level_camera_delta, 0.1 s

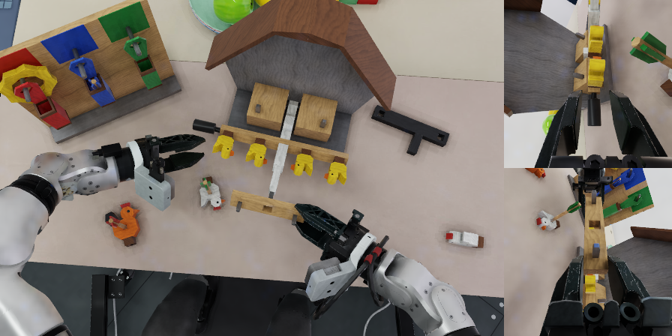R 69 677 96, -77 26 58, 10 -85 52, 22. L -86 724 208, 90 32 30, -13 85 -51, 28. Camera 820, 0 97 24, 100 0 0

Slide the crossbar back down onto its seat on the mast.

R501503502499500501478 L500500500500500500501
